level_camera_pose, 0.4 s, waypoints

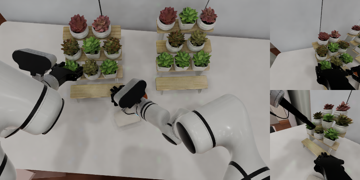R -60 794 282, -56 63 54, 70 0 72, 7. L -201 702 327, 19 71 68, 96 0 -27, 57. Camera 850, 2 94 34, 100 -2 0
R485698320444563554570500572007 L450676332519571568596500473057

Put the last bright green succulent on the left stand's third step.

R486697319446565553570500571007 L449673330519571568596500473057
